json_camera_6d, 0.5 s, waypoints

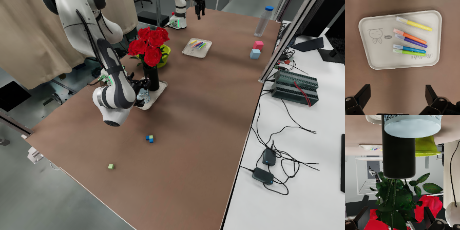R -182 -235 832, 23 -78 58, -97 -18 15, 89. L 239 -807 1188, 25 66 71, 48 -72 50, 88. Camera 765, -2 -58 -81
{"right": {"position": [-0.182, -0.235, 0.832], "rotation": [0.013, 0.599, 0.801, -0.973, -0.177, 0.148], "gripper": 0.089}, "left": {"position": [0.239, -0.807, 1.188], "rotation": [-0.842, -0.213, 0.496, 0.478, -0.719, 0.504], "gripper": 0.088}}

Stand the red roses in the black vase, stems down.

{"done": true}
